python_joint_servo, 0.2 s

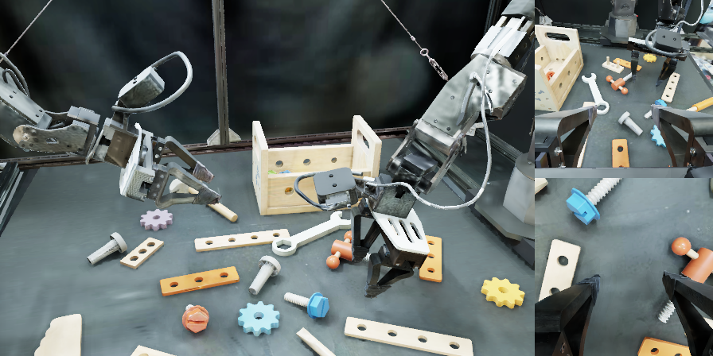R joints 20 4 40 -24 32 46, -79 -130 34, 11 30 -95, 99 -12 8, 61. L joints -1 -11 58 1 -23 -5, -7 67 153, -2 -91 -42, -100 -1 8, 61. Camera -589 108 469, 87 -18 -47, -20 -98 0
right.servo_j([0.357, 0.070, 0.698, -0.415, 0.565, 0.803])
right.gripper.move(0.061)
left.servo_j([-0.014, -0.196, 1.018, 0.010, -0.404, -0.094])
left.gripper.move(0.061)

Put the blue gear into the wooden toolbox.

right.servo_j([0.344, 0.056, 0.657, -0.345, 0.624, 0.714])
left.servo_j([0.014, -0.208, 1.019, 0.006, -0.409, -0.090])
